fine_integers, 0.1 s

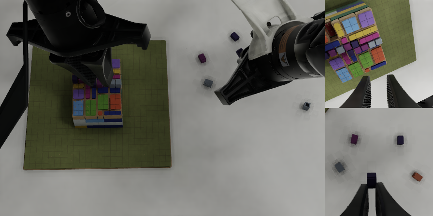R 315 -139 73, 41 20 -89, 58 -81 9, 6. L 283 54 104, -20 -27 -94, -23 -92 31, 14. Camera -22 14 680, 41 -6 -91, -4 -100 4
31476,-13895,7264,-28428,-9557,-7233,619,28347,5391,10440,28071,-3670,-2348,1439

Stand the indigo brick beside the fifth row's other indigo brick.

30496,-9077,8517,-25377,-11887,-9474,108,28256,2254,12995,24651,-5919,-1652,1366
